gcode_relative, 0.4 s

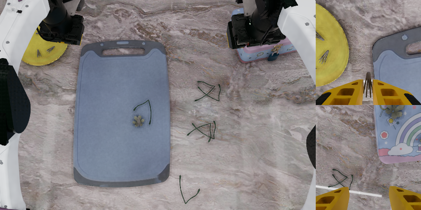R 436 -195 159, 26 6 -96, 16 -99 -1, 44. L 481 231 84, 12 -1 -99, -15 -99 0, 10. Camera -1 -10 871, 36 2 -93, 1 -100 -2

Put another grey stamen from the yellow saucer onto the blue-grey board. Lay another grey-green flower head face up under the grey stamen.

T1 G91 G1 X41.5 Y-13.3 Z-7.2 A0.0 B-2.5 C-1.0 S43.9
T2 G91 G1 X0.3 Y-0.2 Z-0.4 A0.0 B0.0 C0.0 S5.4
